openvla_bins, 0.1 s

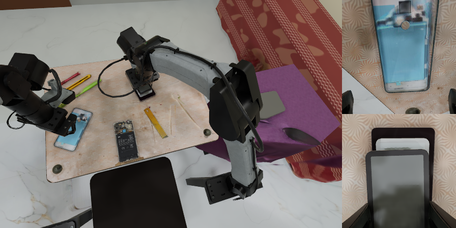R -120 -128 643, -28 10 95, 85 -44 30, 53. L -356 36 517, -12 41 90, 95 31 -1, 91. Camera 614, 12 -37 -92

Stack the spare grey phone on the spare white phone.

129 132 132 124 131 126 108 129 128 134 134 131 129 240
